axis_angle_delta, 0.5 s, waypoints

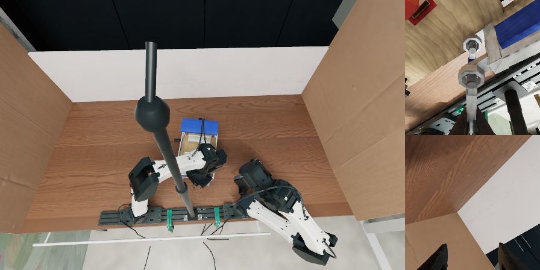R 139 -272 281, 78 -18 -60, 56 63 54, 42. L 112 -21 128, -19 20 -96, -72 -70 -1, 4. Camera -149 -35 1010, 51 -3 -86, -5 -100 0

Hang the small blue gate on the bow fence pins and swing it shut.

right position: 0.0 0.0 0.0; gripper: 4.2
left position: 2.0 1.3 0.0; rotation: -0.03 -0.01 -1.00 23.0; gripper: 0.0
